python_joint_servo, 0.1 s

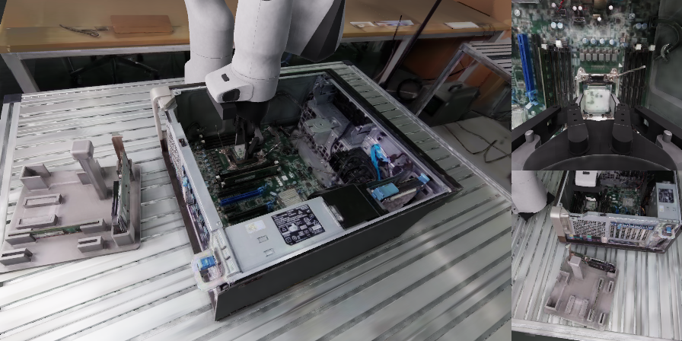R joints -26 -15 79 -174 59 163 3, 223 151 59, 0 0 -100, -81 -59 0, 40. Camera 669 199 492, -66 -1 -75, -19 97 15
arm.servo_j([-0.461, -0.262, 1.382, -3.032, 1.037, 2.838, 0.057])
arm.gripper.move(0.040)

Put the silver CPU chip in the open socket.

arm.servo_j([-0.523, -0.220, 1.435, -3.031, 1.010, 2.883, 0.072])
arm.gripper.move(0.030)
